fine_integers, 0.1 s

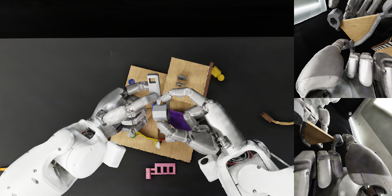R 361 1 399, 11 99 0, -98 11 19, 42, tips -53 -69 198, -49 -120 198, -26 -77 96, -8 -80 90, 10 -86 79. L 411 16 343, 19 -90 40, 57 -23 -79, 10, tips -43 86 190, -42 103 190, -25 79 99, -6 81 93, 14 87 84. Camera 260 33 1030, 20 0 -98, 2 -100 0
36072,86,39886,-10215,13936,12671,4181,-5254,-6866,19793,-4888,-11973,19776,-2644,-7714,9574,-825,-8003,9025,999,-8618,7917,41122,1636,34324,2408,14379,-20665,1006,-4317,8556,18968,-4195,10286,18968,-2482,7946,9853,-557,8110,9312,1384,8676,8356

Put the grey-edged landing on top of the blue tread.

35940,-28,39870,-10284,13905,12743,5466,-5485,-6352,19876,-5163,-12615,19860,-2645,-7714,9573,-829,-8010,9017,989,-8634,7904,41109,1627,34327,2425,14372,-20678,0,-4311,8562,18963,-4187,10267,18959,-2476,7938,9865,-556,8110,9313,1384,8676,8356
